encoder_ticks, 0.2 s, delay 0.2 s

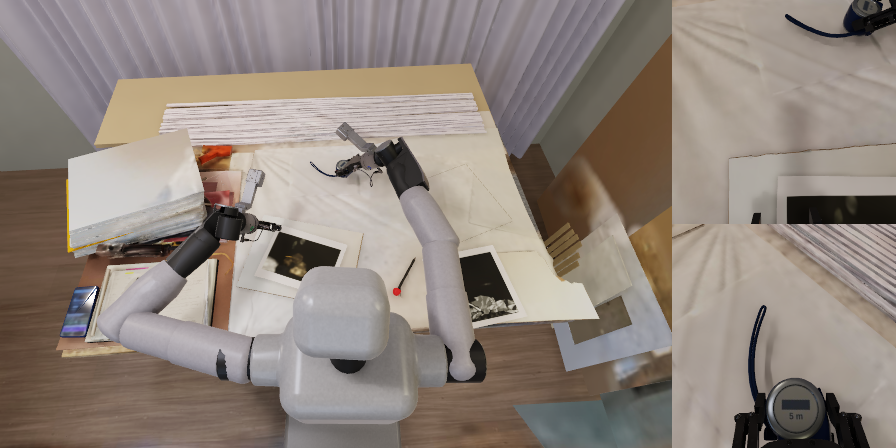R joints 86 2 -96 -20 65 34 40, 706 4 62, 43 51 -75, 77 -64 0, 57. L joints -64 73 61 -116 -129 55 45, 448 241 78, 45 -24 -86, -28 -95 12, 47. Camera -149 19 1083, 52 1 -86, 1 -100 -1
3031,2074,959,1825,2791,2429,2502,57,1322,2884,2742,729,577,2669,2556,47

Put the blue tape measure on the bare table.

3018,2065,956,1842,2791,2415,2504,51,1322,2884,2742,729,577,2669,2556,47
